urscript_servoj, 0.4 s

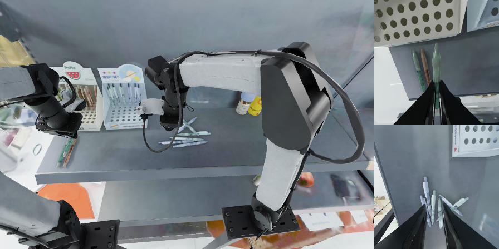R joints 39 106 81 -54 -2 -49, 300 -6 95, 14 15 -98, 99 -5 13, 29. L joints 11 92 60 -51 -1 21, 296 309 74, 13 4 -99, -18 -98 -7, 9. Camera -84 -1 565, 62 -11 -77, -11 -99 5
servoj([0.6729, 1.8444, 1.4139, -0.9404, -0.0276, -0.8515]) # right
rq_move(180) # right
servoj([0.1852, 1.5993, 1.0558, -0.8895, -0.0159, 0.3723]) # left
rq_move(231) # left

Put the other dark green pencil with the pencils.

servoj([0.7140, 1.9747, 1.4334, -0.9239, -0.0184, -0.8552]) # right
rq_move(177) # right
servoj([0.2303, 1.6893, 1.0467, -0.8609, -0.0046, 0.2716]) # left
rq_move(255) # left
